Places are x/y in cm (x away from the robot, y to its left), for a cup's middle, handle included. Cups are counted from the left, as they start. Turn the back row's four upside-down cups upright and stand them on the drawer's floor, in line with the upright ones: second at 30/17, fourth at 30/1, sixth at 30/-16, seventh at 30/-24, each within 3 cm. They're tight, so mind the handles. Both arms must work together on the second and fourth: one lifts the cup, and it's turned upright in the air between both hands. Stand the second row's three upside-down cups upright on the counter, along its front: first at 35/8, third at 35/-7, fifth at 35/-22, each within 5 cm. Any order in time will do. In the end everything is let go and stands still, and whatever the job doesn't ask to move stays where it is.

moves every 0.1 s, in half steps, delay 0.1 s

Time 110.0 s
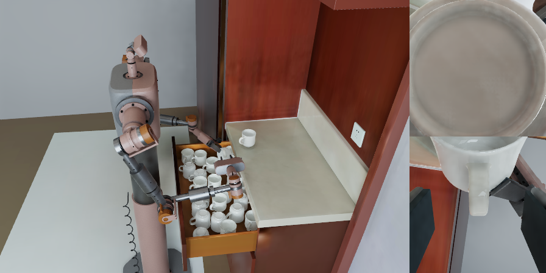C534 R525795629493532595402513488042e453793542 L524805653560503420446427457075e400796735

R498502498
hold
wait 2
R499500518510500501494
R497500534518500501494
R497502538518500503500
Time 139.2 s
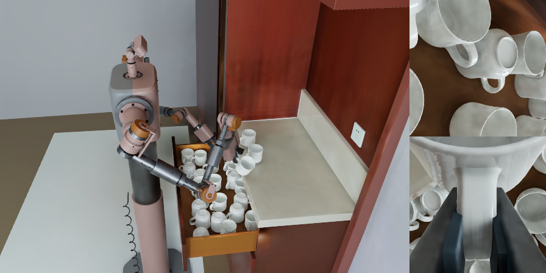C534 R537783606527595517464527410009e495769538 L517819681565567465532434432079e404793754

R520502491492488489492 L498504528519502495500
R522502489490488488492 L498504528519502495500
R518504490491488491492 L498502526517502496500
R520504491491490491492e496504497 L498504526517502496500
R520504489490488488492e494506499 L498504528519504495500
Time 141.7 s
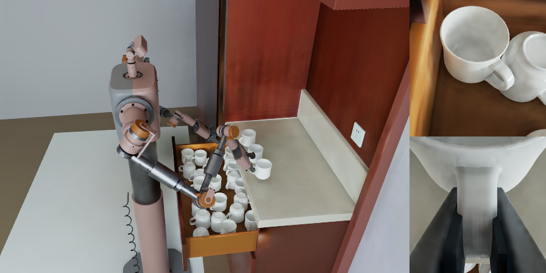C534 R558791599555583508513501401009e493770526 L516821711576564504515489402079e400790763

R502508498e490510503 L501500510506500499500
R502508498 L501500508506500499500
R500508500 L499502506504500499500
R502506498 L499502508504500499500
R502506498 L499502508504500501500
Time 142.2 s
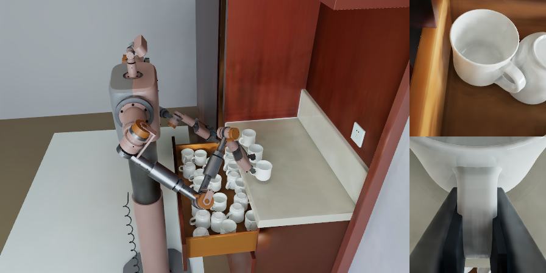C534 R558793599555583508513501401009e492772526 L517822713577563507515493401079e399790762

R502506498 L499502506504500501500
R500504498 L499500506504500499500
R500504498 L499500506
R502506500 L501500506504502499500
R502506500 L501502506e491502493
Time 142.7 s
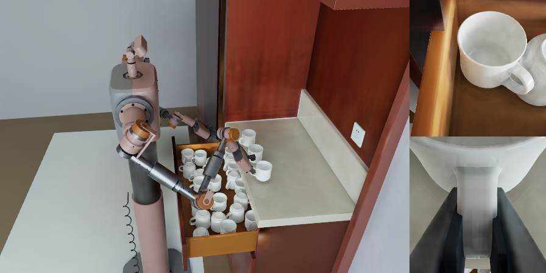C534 R559794599555583508513501401009e491772526 L517822714578562509515496401079e398790762

R500506498 L499502506504500501500e490504488
R500506498 L497502506
R502504498 L499500504502500498500
R502504498 L501500506504500499500
R502504498 L499502506
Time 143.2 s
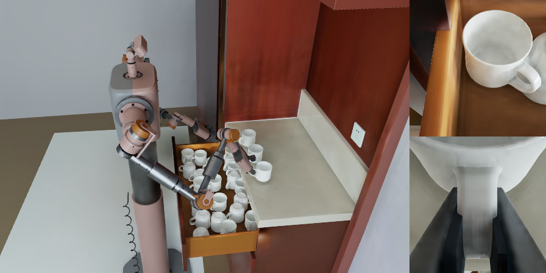C534 R559795599555583508513501401009e491773526 L516822715578562510514499401079e397790762

R500504498498500498492 L499502504502500498500
hold
hold
hold
hold
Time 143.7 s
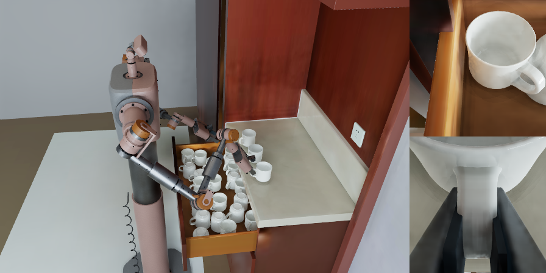C534 R559796599556583508513500401009e491773526 L516822716578561511514500401079e397790762

hold
hold
hold
R500500500500500500517
R500500500500500500517
R500500500500500500507
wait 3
R492488499
R482474497
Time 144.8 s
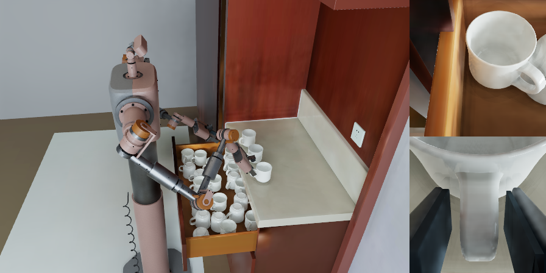C534 R559795599556582508514500401025e491773526 L516822716578561511514500401079e397790762

R476466499
R474464500
R462476523500492500496
R453490546500486498500
R469498532500490498500
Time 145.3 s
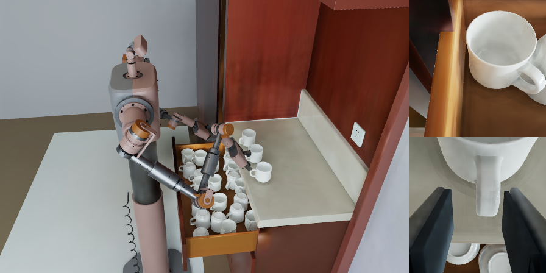C534 R552787601557582509516500401023e492772527 L516822716578561511514500401079e397790762

R481514534500490498500
R479530549502486500500
R474536553500484500500e475524519
R474536553500484498500e473524520
R472538557502484498500
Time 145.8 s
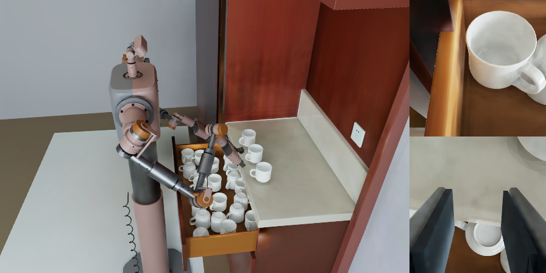C534 R545793613556581517528500404023e489775531 L516822716578561511514500401079e397790762

R472538557500484500500
R481526536500490500500
R481526536500490498500
R477532549500486498500
R472538557500482500500
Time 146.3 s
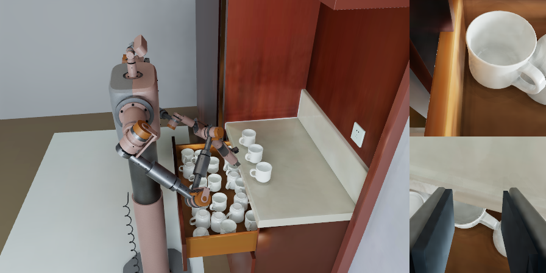C534 R540800625556580524539500408023e485778535 L516822716578561511514500401079e397790762

R483524536500488500500
R483524534500490500500e482512514
R479534548502486498500e479514519
R477534547502486500500
R479534548500486500500
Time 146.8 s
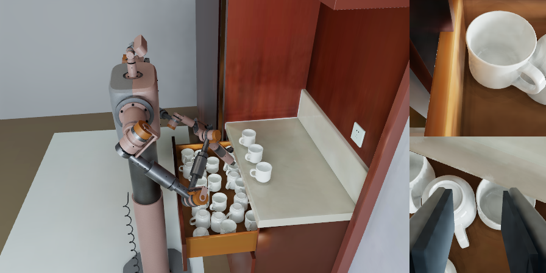C534 R535808637552579532551501414023e481781538 L516822716578561511514500401079e397790762

R478536555500484498500
R476540557500484498500
R485526534500490500500
R485524532500490500500e477512519
R481532550500486500500e472516526
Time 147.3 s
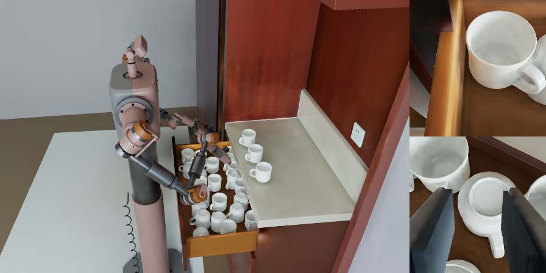C534 R530816649549578538561500421023e479782543 L516822716578561511514500401079e397790762

R474540557502484500500
R482526538502488500500
R483526536500490500500
R482530544500488498500e478508525
R480528542500488498500e474510527
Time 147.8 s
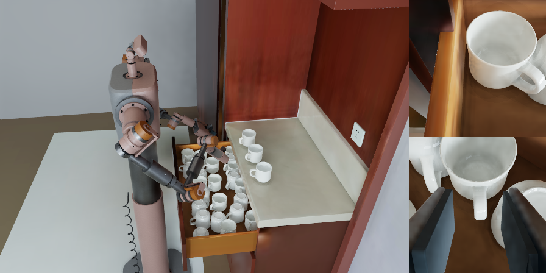C534 R526824660545577545570500429023e475784548 L516822716578561511514500401079e397790762

R483524534502490500500
R491514521500494500500
R494512515500496500500
R491512519e482506514
R492512517500496500500e480508515
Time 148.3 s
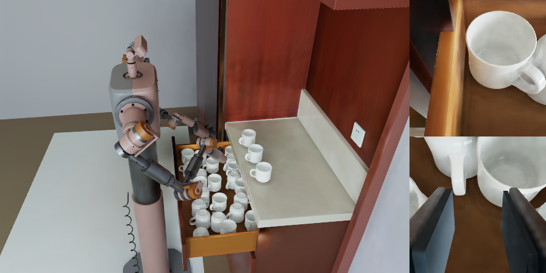C534 R523829667542577548575500434023e472785552 L516822716578561511514500401079e397790762

R492508515500496502500
R495508509500496500500
R495506509
R495506509500498500500
R496506512500496500500
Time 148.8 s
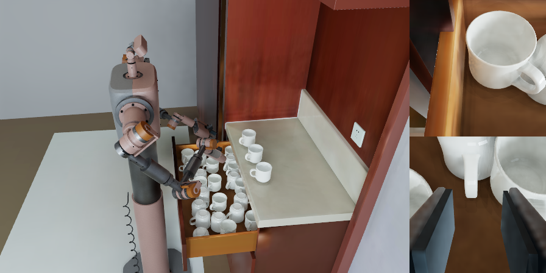C534 R521831670541577549577500436023e470786554 L516822716578561511514500401079e397790762

R497506508e487504508
R497504504e485506506
R496500501
hold
hold
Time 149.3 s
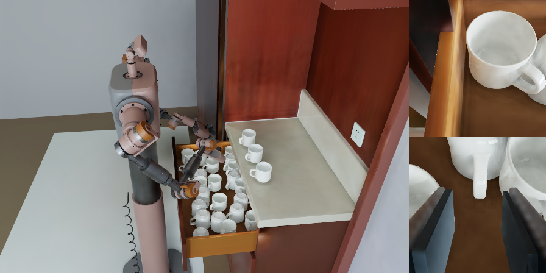C534 R520832672540577550578500438023e468786556 L516822716578561511514500401079e397790762

hold
R509518509
R516536518500504500500
R521548525
R520550527500502500500
R517540523
R516532518
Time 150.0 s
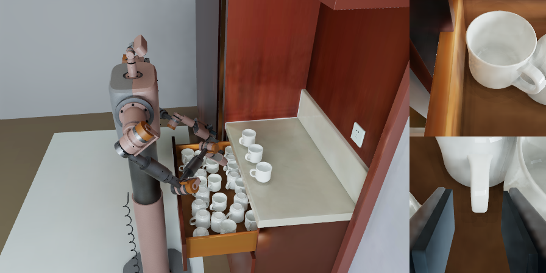C534 R525842677541577549577501436023e467785561 L516822716578561511514500401079e397790762

R514526516e490496525
R510520514e489498521
R508514511
R505514509
R505512507
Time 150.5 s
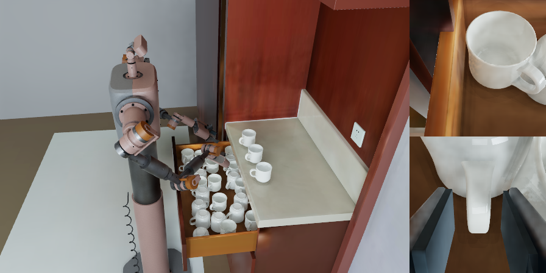C534 R528848680541577549577500436023e467784567 L516822716578561511514500401079e397790762

R503508507
R503506507
R503508507
R505510507
R503508505
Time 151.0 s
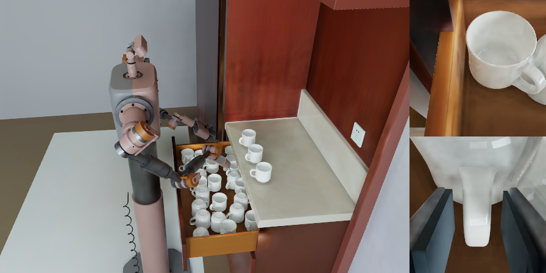C534 R529850682541577549577500436023e467783569 L516822716578561511514500401079e397790762

hold
hold
R500500500502502500478
R500500500502502500478
R500500500500500500493
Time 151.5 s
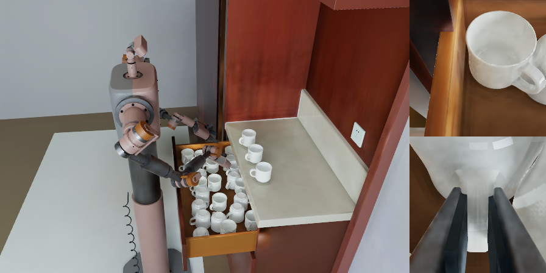C534 R529851682541577549576500436008e467782570 L516822716578561511514500401079e397791762

R500500500500500500493
R500500500500500500492
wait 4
R502488500500498500492 L501496496497498504463
R504476501500494498492 L499494494495494505463
R502482500 L499496494495494503484
R504482501501496496492 L501494492493494503500
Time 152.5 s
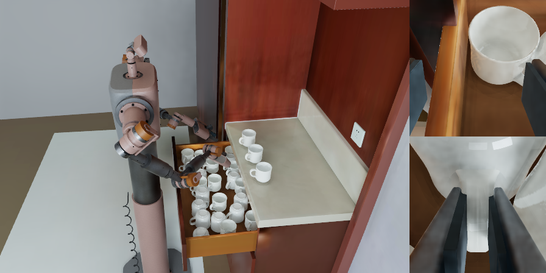C534 R529849682540577550578500437009e468782569 L516822716577563512517499401045e397791760

R502478498499496494492 L499494492491494507500
R500476498501496496492 L499490490491492507500
R500478498501494496492 L501490490493492505500
R501482496501496496492 L502492488491492505500
R500482498503496496492 L500492488491492507500
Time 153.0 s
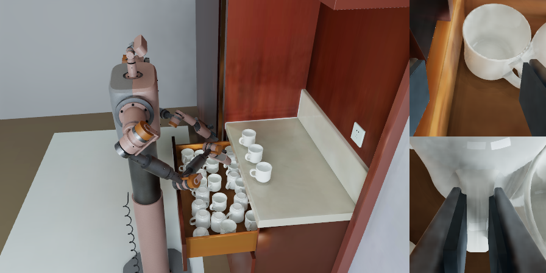C534 R529844682541575551580497441009e469783566 L515821714573568513523494403044e400793755

R498482498503496496492 L499492490491492507500
R499484496503496496492 L501490490491492505500
R499484496501494496492 L501490490491492505500
R499484496500494498492 L501492490491492507500
R495486495502494498492e494506487 L501492490491492507500
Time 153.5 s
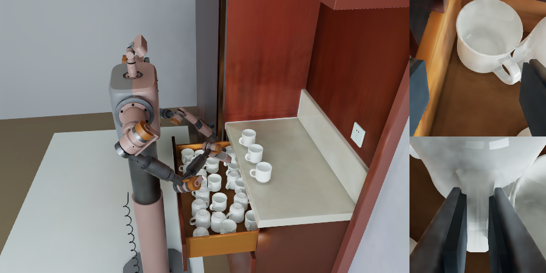C534 R529840681541573554583495444009e470784563 L515819711567573513531488406044e404795748

R495486493502494498492e492508485 L502490488491492507500
R495486493504494499492 L500490488493492507500
R493490493502492498492 L499490490493492505500
R493492493502492500492 L501492490491492505500
R491490493504492501492 L501492490491492507500
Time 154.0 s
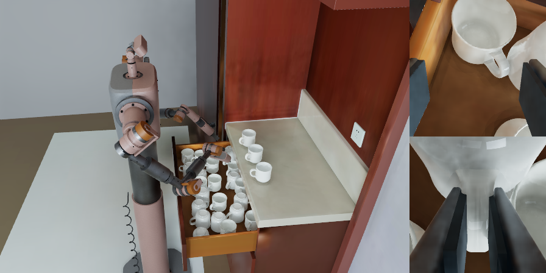C534 R527837679538572558587495450009e470785558 L515817709562578513539484409044e408796741

R493490493504490501492 L499490490491492507500
R493492493502490500492 L500490488491490505500
R491490493504488501492e501504482 L501492490491490505500
R491488495506486501492e499504480 L501492490491492507500e527498494
R496492497504494503492 L501494494495496503500e521496505
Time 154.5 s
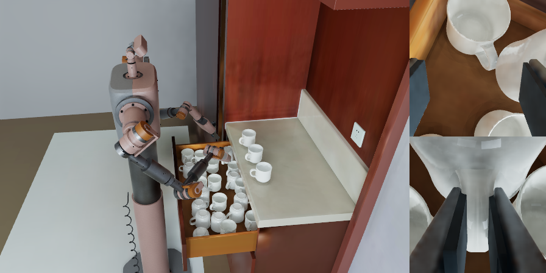C534 R525834678531570564592496460009e472785553 L515814707556582511548479415044e412796735

L502496498
hold
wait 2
R502494498508486501492 L499498496495496503500
R501492496514474500492 L499494492493494507500
R506488485510480497492 L501492490493492505500
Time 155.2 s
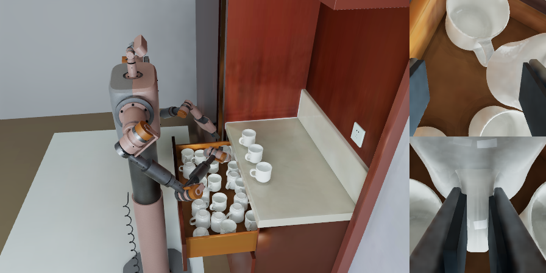C534 R524833678524567570595498469009e473785550 L515814706554584510551478417044e415796734

R503482480505486495492 L501492490491492505500e526496502
R500484488501492494492e487508490 L499496494493496503500e524494518
R496486487498496500492e482510499 L503494496498498502500
R490484484495496503492 L501496494497496504500
R489484480493494503492 L501494494495494503500
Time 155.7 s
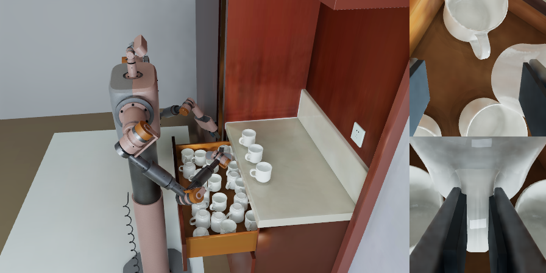C534 R523829674518565573598497479009e475785544 L515812704550586509556475421044e420795734

R494488485495496503492 L501496496495496503500e520494515
R492486499491504509492 L501496496495496503500e523494520
R489480508484514514492 L501494494495496503500
R492480511487510508492e506492539 L501494494495496503500
R488482510493510517492 L501494492493494505500
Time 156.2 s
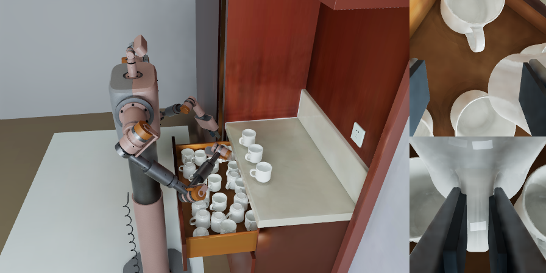C534 R521826672515573566597503475009e478783547 L515811703547588507560474425044e424794734

R483484506496514530492 L499492492493492507500e526492504
R484484502499514534492 L499492490493492505500e529492510
R484488498505514535492 L501490492493494505500
R488490496507514533492 L501492490491492507500
R490490497507514533492 L501492490491492507500
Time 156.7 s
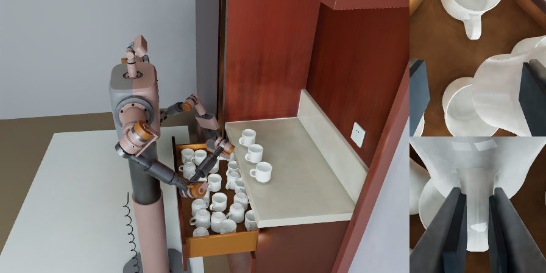C534 R517822672503576565588528463009e478782552 L515809700542591504567472431044e429793732

R492492497505516535492e504498499 L499492490491492505500e525492508
R492490497505518535492e505498497 L499492490491492505500e528490516
R495492495505516533492 L501492492493494507500
R495492495505516533492 L501492492493492507500
R496492497505518533492 L501490490493492505500
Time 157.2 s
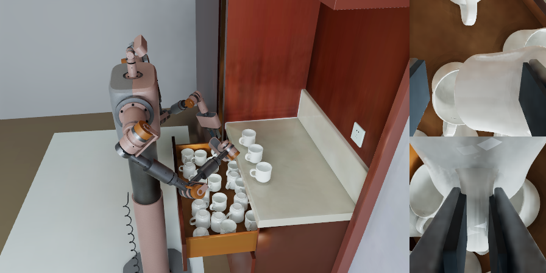C534 R515819672489571569567557453009e477782553 L515808698536593500574471439044e434791732

R496492497505518533492 L501490490491492505500e525490510
R496492497505518533492 L499492490491492507500e528488518
R496492497505518533492 L501492492493494507500
R496494497503518533492e497502493 L501492490493492507500
R496494497503518533492e499502492 L499492490491492505500
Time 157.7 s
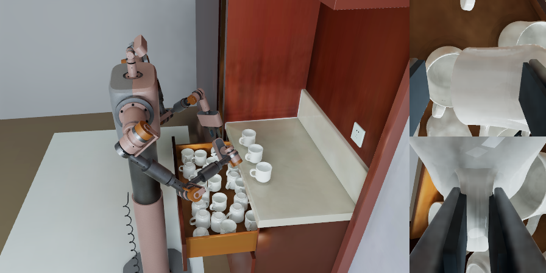C534 R514818671481563575537576446009e474783553 L515806695531595495580472447044e439789731

R499496496503518533492 L499492490491492505500e520490515
R501496496503518533492 L499492490493492507500e525488522
R500494498503518533492 L501490494493494507500
R500494498503520533492 L501490492491492507500
R498496498506520531492 L501492490493490505500e517492508
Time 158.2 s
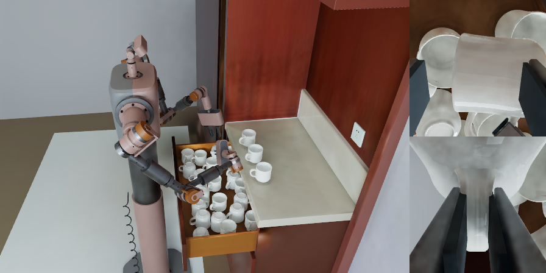C534 R514816670477554581501583444009e472785553 L515803693526596490585473456044e443787731

R498496498506520531492 L500492488493492505500e520490517
R500496498503520533492e489508490 L501492492493494505500
R500494500503520533492e490506488 L501492492491492507500
R500496498504518531492 L499492492491492507500
R503496496506520531492 L499492490491492507500e518490519
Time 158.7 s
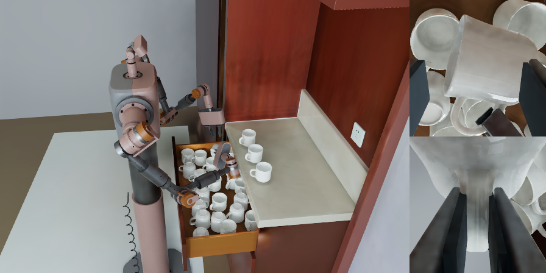C534 R513815670478544587465580451009e467787552 L515801690521597485590475465044e446786731

R502496498506520531492 L499492490493492507500e518488527
R500496498504520531492 L501492494493494505500
R500494498504520531492 L501492490491492505500
R500494498506520531492 L499492490493492507500
R500494498506520531492 L499492490493492507500e516490518
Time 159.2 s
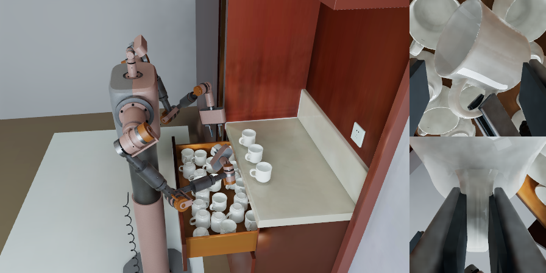C534 R514814669484535592434566463009e461790551 L514799688517596479594478474044e449784732

R500494498506520529492e476510486 L501492490491492505500e516488531
R500496498504512517492e490506484 L500496498
R498498498504510515492 L501496496495496503500
R500498498503514521492 L501494494495494505500
R500498500503512519492 L501494496495496503500e511490522
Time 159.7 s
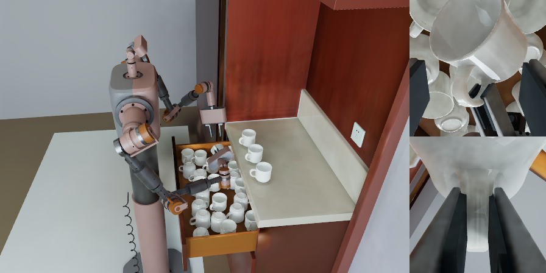C534 R515813669492529595417551478009e455792549 L514798686514596474596481481044e451782735

R498496500504510517492 L499494494495496503500e512490530
R498496500503512519492 L500496498497496504500
R498496498504510517492e488504488 L501496496495496503500
R500498498504508513492e494504485 L501498494
R498498500503508510492 L501498496498498502500e507492521
